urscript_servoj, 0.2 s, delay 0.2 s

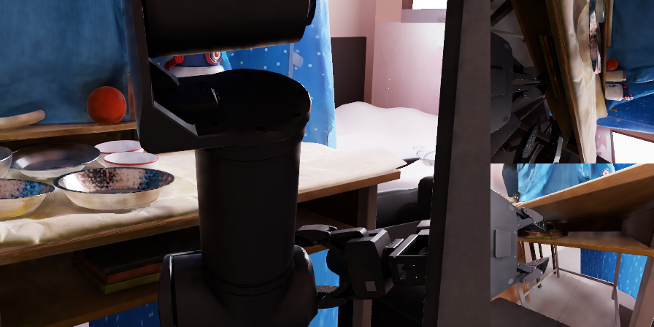R joints 25 -4 33 -49 -105 -18 59, 160 -106 -2, 94 19 -27, -27 -5 -96, 62. L joints 19 12 -35 -49 -4 -47 7, 208 24 25, 78 -53 -32, -56 -83 -1, 0. Camera -376 570 363, 66 -72 -23, -74 -68 0
servoj([0.4289, -0.0681, 0.5761, -0.8509, -1.8342, -0.3145, 1.0300]) # right
rq_move(84) # right
servoj([0.3284, 0.2014, -0.6093, -0.8549, -0.0762, -0.8290, 0.1292]) # left
rq_move(255) # left

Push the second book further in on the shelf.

servoj([0.3538, -0.0499, 0.6903, -0.7727, -1.9371, -0.3684, 1.0583]) # right
servoj([0.2891, 0.2046, -0.6759, -0.8137, -0.0170, -0.8518, 0.2104]) # left
